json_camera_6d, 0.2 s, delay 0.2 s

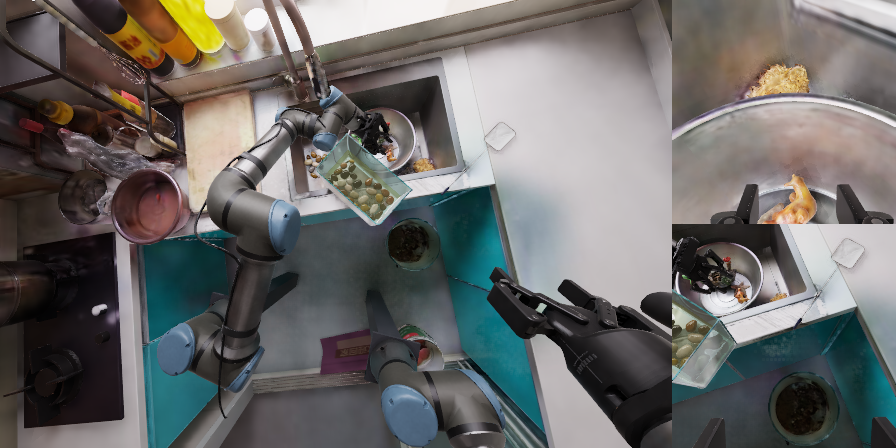R 281 79 294, 17 -39 90, 98 16 -12, 88. L 211 -321 839, 76 33 56, -47 88 12, 52. Camera 945, -9 -8 -99
{"right": {"position": [0.281, 0.079, 0.294], "rotation": [0.101, -0.906, -0.410, 0.980, 0.162, -0.116], "gripper": 0.088}, "left": {"position": [0.211, -0.321, 0.839], "rotation": [0.445, 0.354, -0.822, -0.467, 0.876, 0.124], "gripper": 0.052}}

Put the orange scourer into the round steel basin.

{"right": {"position": [0.281, 0.079, 0.294], "rotation": [0.101, -0.906, -0.410, 0.980, 0.162, -0.116], "gripper": 0.088}, "left": {"position": [0.199, -0.325, 0.834], "rotation": [0.455, 0.347, -0.820, -0.464, 0.878, 0.114], "gripper": 0.052}}
